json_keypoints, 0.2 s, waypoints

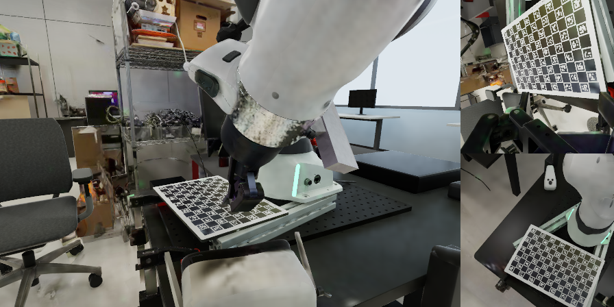R 211 164 153, -4 -77 -63, 13 62 -77, 78. Camera 349 528 273, -36 -91 -21, -93 36 0
{"arm": {"points": [215.2, 256.8, 229.0, 204.6, 133.3, 190.9, 217.1, 194.7, 115.2]}}

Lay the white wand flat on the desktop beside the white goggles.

{"arm": {"points": [298.8, 181.7, 235.3, 253.4, 66.4, 197.6, 266.0, 127.2, 122.5]}}
